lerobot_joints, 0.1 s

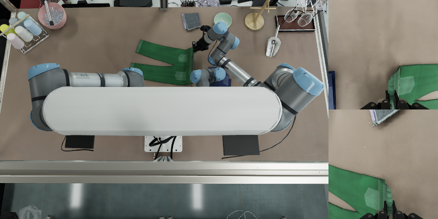R joints 51 -58 72 -48 136 67, 590 -234 75, -2 38 -93, -6 -92 -38, 12. L joints -14 -185 -29 -83 -83 -254, 372 -221 75, 23 36 -90, 6 92 38, 11. Camera -143 -22 1530, 20 1 -98, 0 -100 -1
{"right_j1.pos": 50.9, "right_j2.pos": -57.8, "right_j3.pos": 71.8, "right_j4.pos": -48.1, "right_j5.pos": 135.8, "right_j6.pos": 67.2, "right_grip.pos": 14, "left_j1.pos": -14.0, "left_j2.pos": -184.6, "left_j3.pos": -29.1, "left_j4.pos": -83.1, "left_j5.pos": -82.6, "left_j6.pos": -254.4, "left_grip.pos": 13}

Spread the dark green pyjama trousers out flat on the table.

{"right_j1.pos": 50.9, "right_j2.pos": -57.7, "right_j3.pos": 71.8, "right_j4.pos": -48.1, "right_j5.pos": 135.8, "right_j6.pos": 67.2, "right_grip.pos": 0, "left_j1.pos": -14.0, "left_j2.pos": -184.6, "left_j3.pos": -29.2, "left_j4.pos": -83.0, "left_j5.pos": -82.7, "left_j6.pos": -254.4, "left_grip.pos": 0}
